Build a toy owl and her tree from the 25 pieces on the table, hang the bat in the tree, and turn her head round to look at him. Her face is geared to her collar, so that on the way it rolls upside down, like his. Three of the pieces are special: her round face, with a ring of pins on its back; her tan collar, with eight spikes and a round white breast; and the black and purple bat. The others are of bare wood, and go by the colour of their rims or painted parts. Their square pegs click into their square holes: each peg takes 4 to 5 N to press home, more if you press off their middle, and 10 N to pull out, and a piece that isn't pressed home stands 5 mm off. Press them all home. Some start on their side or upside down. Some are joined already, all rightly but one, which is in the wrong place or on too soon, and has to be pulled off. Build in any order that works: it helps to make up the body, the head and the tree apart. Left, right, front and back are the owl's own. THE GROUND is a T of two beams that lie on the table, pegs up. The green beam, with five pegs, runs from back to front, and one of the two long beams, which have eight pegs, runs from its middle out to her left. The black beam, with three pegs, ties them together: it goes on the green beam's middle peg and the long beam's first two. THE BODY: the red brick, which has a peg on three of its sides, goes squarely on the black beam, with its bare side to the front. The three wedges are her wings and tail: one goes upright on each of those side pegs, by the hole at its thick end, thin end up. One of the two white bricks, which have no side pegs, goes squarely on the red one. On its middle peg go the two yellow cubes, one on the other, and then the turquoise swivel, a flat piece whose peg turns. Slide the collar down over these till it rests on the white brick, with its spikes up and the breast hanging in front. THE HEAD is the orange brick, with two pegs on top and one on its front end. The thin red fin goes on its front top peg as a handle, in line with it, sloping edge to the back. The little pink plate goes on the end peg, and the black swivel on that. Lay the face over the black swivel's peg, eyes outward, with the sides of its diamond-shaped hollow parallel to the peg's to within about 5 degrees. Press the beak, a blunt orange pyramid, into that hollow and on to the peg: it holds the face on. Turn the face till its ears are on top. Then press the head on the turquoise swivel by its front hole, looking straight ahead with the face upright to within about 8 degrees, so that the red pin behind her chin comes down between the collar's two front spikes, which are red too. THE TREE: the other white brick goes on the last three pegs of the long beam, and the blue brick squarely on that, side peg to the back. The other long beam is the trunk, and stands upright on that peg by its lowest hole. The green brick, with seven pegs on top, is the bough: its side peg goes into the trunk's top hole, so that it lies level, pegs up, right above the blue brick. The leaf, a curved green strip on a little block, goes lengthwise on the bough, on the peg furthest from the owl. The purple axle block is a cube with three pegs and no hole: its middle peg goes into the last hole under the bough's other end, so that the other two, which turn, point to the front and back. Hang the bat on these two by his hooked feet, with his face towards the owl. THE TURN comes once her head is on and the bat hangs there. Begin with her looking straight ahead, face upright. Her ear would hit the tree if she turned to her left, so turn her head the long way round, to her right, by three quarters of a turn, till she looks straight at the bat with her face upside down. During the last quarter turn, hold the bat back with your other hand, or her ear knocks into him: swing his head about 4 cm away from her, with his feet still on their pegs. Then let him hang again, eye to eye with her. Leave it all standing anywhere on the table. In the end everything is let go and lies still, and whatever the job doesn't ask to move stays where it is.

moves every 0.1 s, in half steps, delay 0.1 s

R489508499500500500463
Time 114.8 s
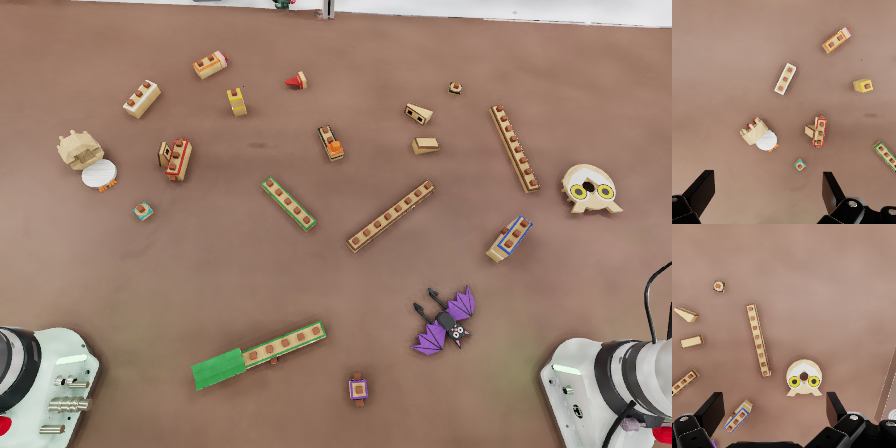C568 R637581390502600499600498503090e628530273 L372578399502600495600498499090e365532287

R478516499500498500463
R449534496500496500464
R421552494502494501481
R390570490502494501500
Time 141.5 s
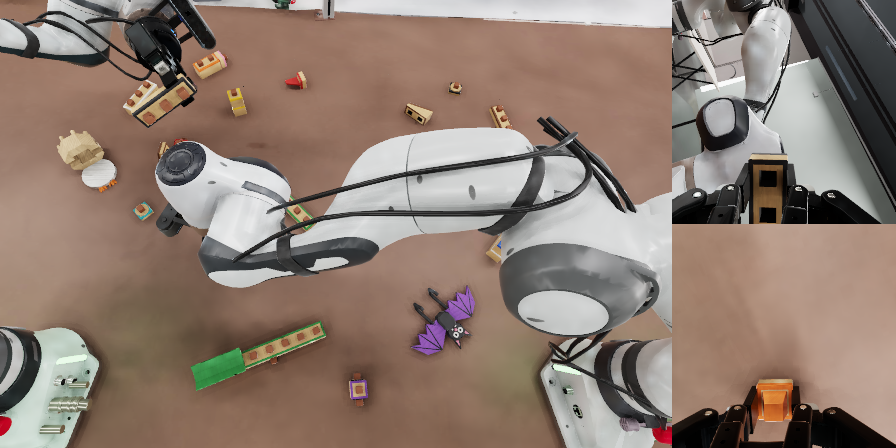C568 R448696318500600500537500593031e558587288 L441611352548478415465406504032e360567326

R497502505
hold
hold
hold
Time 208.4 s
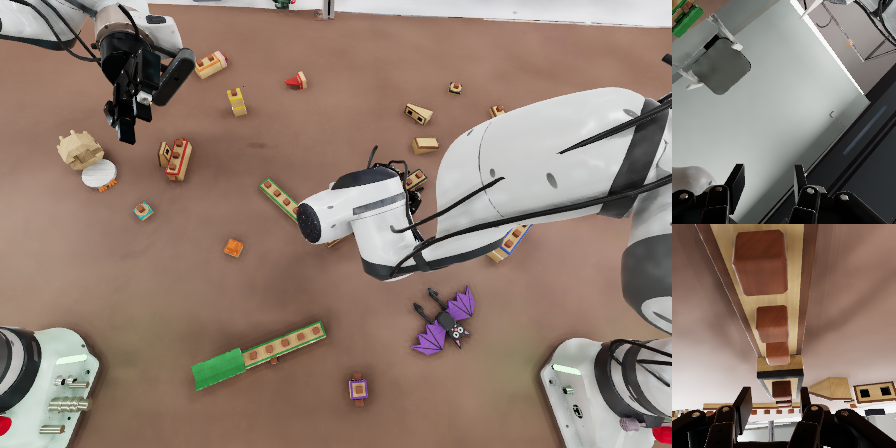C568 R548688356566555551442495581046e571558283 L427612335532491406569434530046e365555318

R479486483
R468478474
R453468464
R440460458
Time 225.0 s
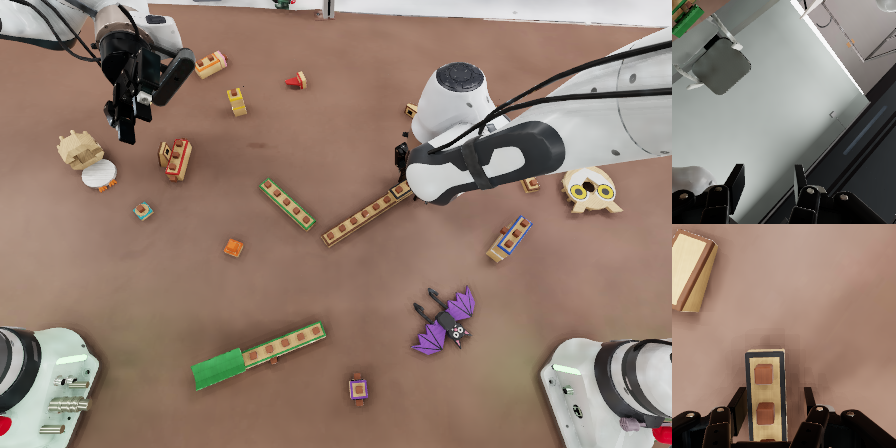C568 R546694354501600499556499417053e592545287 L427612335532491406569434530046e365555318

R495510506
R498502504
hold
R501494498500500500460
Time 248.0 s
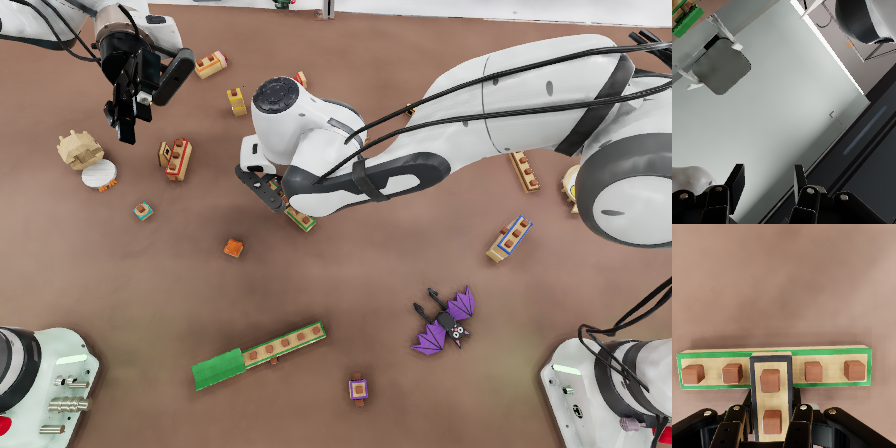C568 R479696349502600502428500570032e576573303 L427612335532491406569434530046e365555318

R541436473503478499490
R565436451503464499490
R598448418504446497490
R625456395505432498490
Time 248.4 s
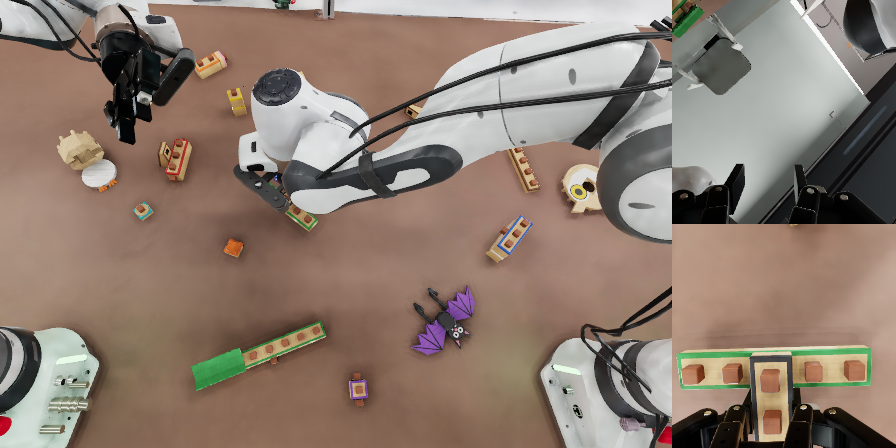C568 R480690345501600501421500561032e579568303 L427612335532491406569434530046e365555318

R635472391507428499490
R639486397510430498490
R620508424512446497490
R596524446512460499490
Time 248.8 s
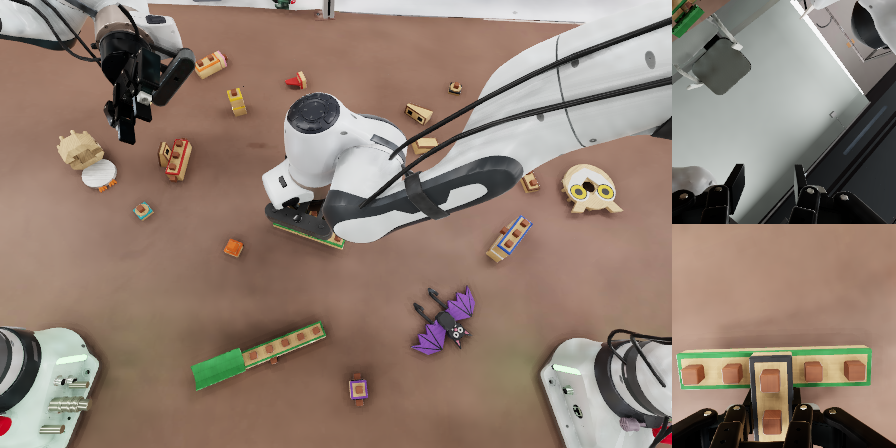C568 R492688330500600499405500531032e588556300 L427612335532491406569434530046e365555318

R566536472510476498490
R543540489509486500490
R530530503509492500490
R519526511508496502490
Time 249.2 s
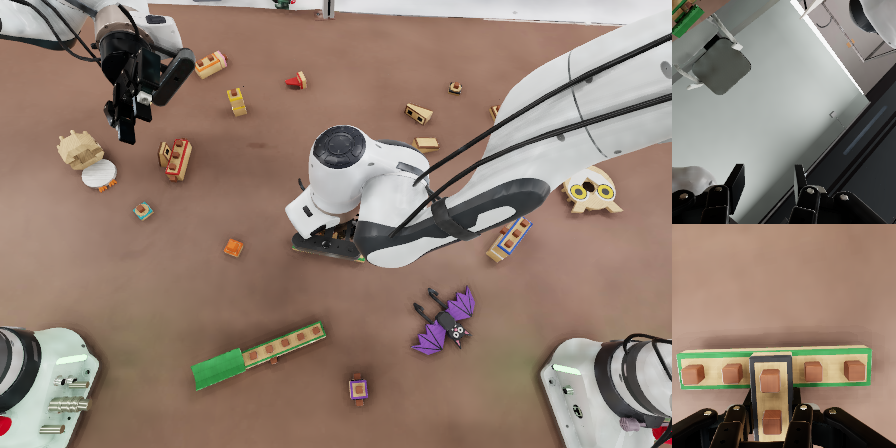C568 R501693323501600500402501519032e590553298 L427612335532491406569434530046e365555318

R515518511508498502490
R514512509508498502490
R512508508507500499490
R513506506507500499490
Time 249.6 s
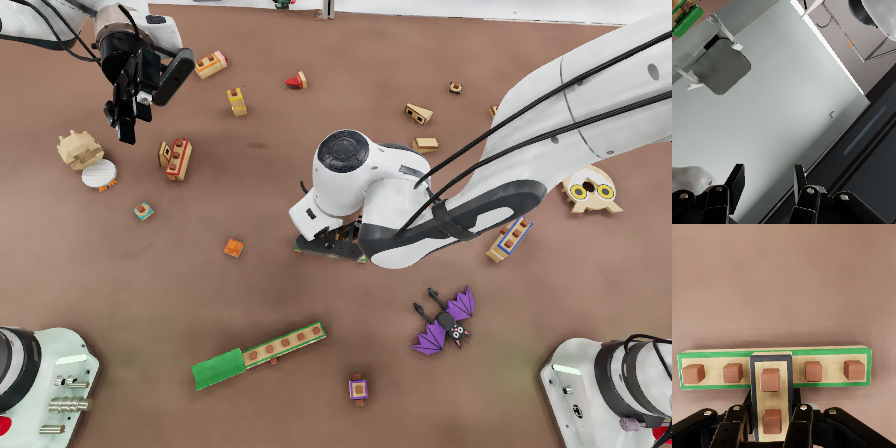C568 R501696324500600501402500518032e590554299 L427612335532491406569434530046e365555318

R513504506507500499490
R513504506507500499490
R511502505506500501490
R508500502
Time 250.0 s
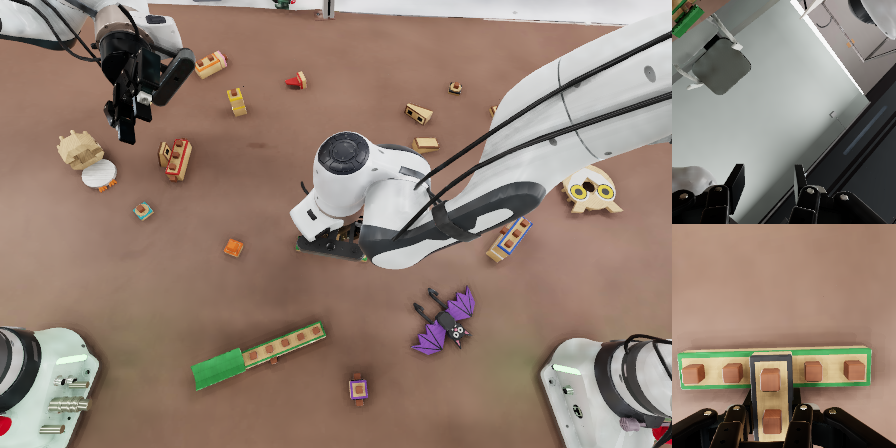C568 R502697324500600502401500517032e590554299 L427612335532491406569434530046e365555318

R508500502
R508500502
R508500502
R505500503
R502500501500500500490
R502500501500500500515
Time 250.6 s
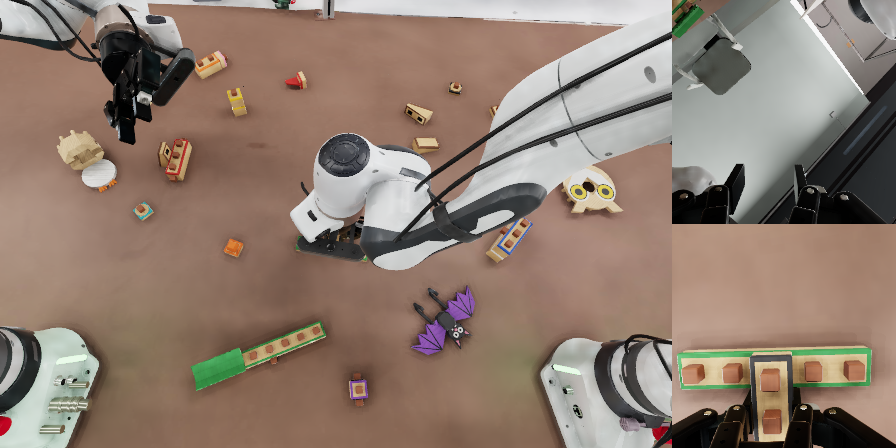C568 R502697324500600502401500516032e590554299 L427612335532491406569434530046e365555318

R502500501500500500515
R502500501500500500515
R502500501500500500510
hold
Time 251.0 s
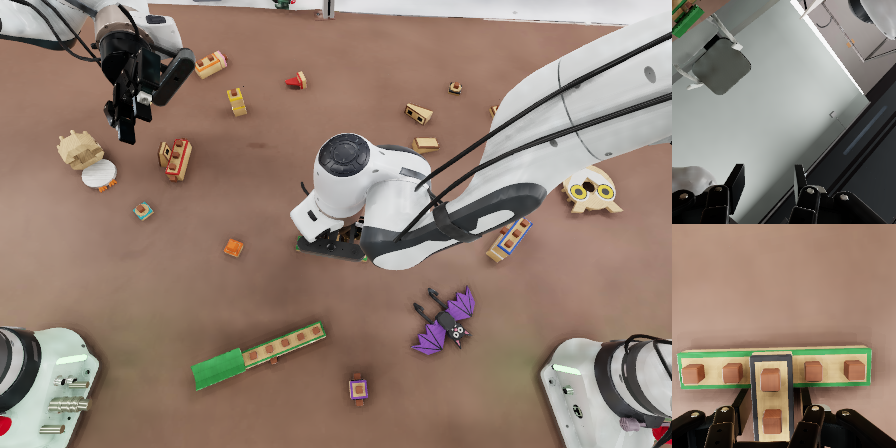C568 R502697324500600502401500516047e590554299 L427612335532491406569434530046e365555318

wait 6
R500494500 L497508505505500503507
R500488500 L494518508513500506507
R501472498 L486544520530500516506
R501456498 L476566526545500526500
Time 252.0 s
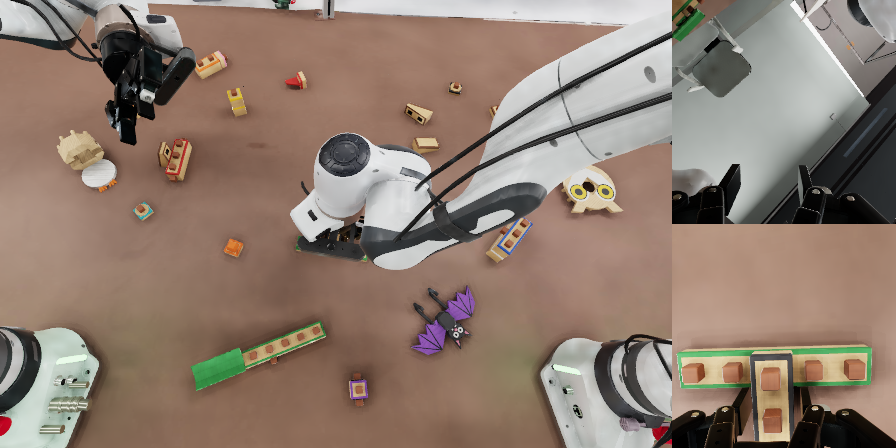C568 R502697324500600503401500516047e590554299 L428614336533494406569434529053e365555318

R501434498 L461590537564500537500
R504418497 L452602541577500543500
R515416501499512497500 L446610543586500547500
R523420507497522496500 L444612540590502549500
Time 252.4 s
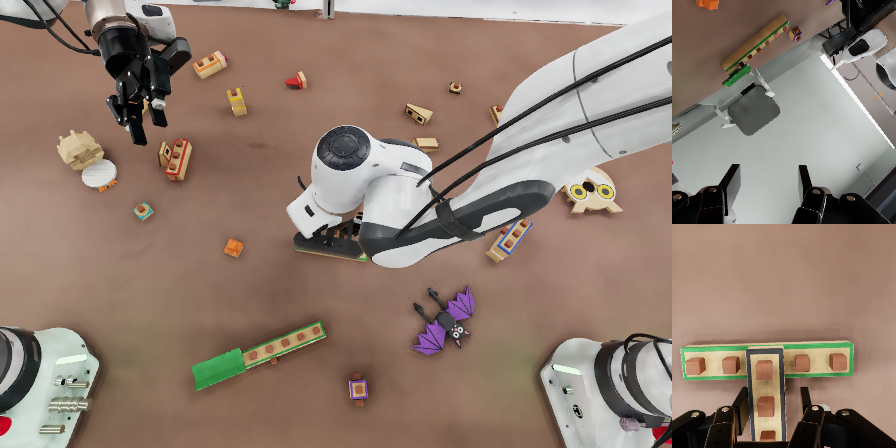C568 R500690325499600503401498517047e591552297 L425627343535525410580441515053e366551314

R536440517497546496500 L443614533591500547500
R544458528497568496500 L440616529589500546500
R553476538497588496500 L434616527589498546500
R556488546495602496500 L431616525587496545500
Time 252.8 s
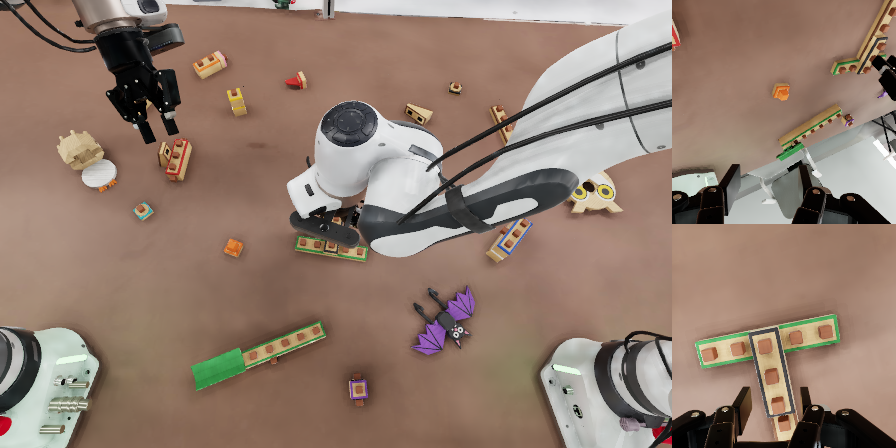C568 R502683329499600503408498538047e594547294 L421645353528569433591460496053e369541301

R558492550495610496506 L431614525587492545500
R556492551497612496506 L431610525585490545500
R552490549497614496506 L437602521577492538500
R547486546499614497500 L443594517568494534500
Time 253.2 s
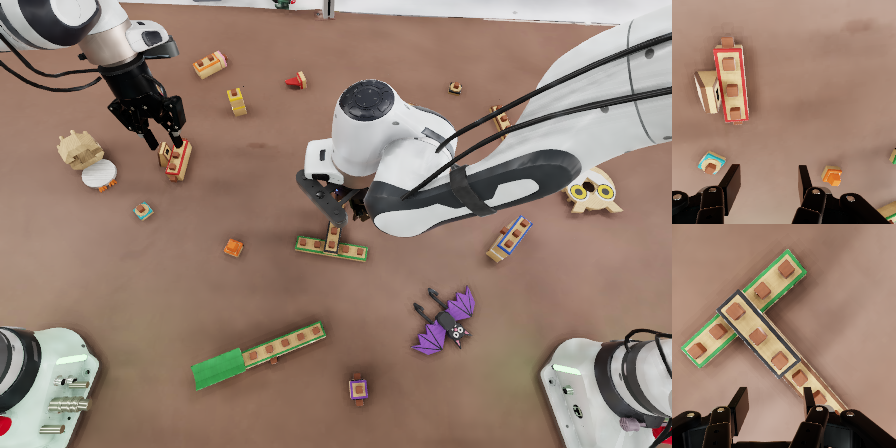C568 R510684338501600502440499580053e595547294 L414664361513595471598483491053e372533288

R544484547499614497500 L455576510550496526500
R541482548499614497500 L467562504536500517500
R541482548501614498500 L477540502519502511500
R541482548501614498500 L483526503512504508500
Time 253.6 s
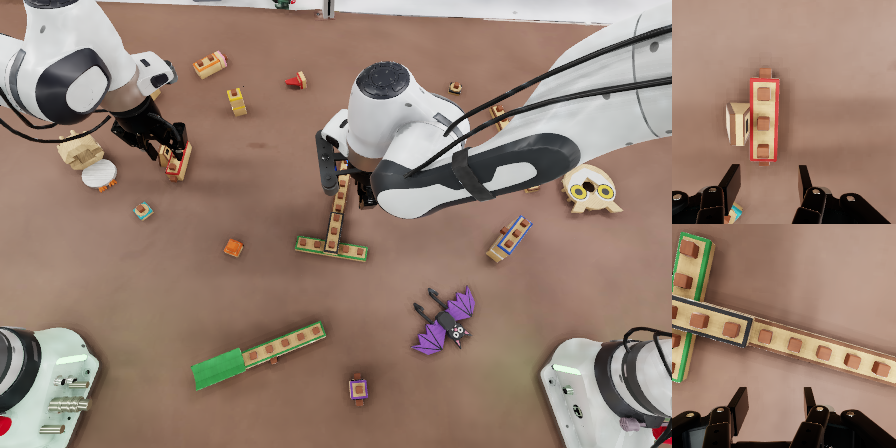C568 R517684346503600501493499600053e596546293 L409676363503600497600497494053e373532284

R540482547501614498500 L489518506506506507500
R540482546498614499500 L493514506504506506500
R540482546498614499500 L496512505502506505500
R542482546498614499500 L496512505503506504500
